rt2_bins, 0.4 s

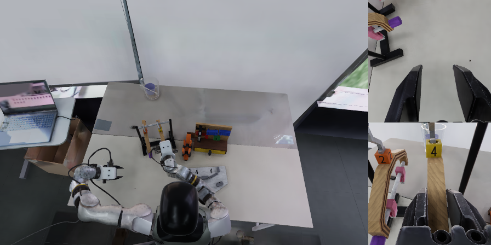R 374 102 158, 91 29 -30, 30 -95 0, 18. L 214 284 151, 26 -66 -70, -94 -3 -33, 31. Camera -90 -17 1136, 51 2 -86, 4 -100 0

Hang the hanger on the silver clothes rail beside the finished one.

0 134 129 119 128 128 128 255 128 128 128 128 128 128 155
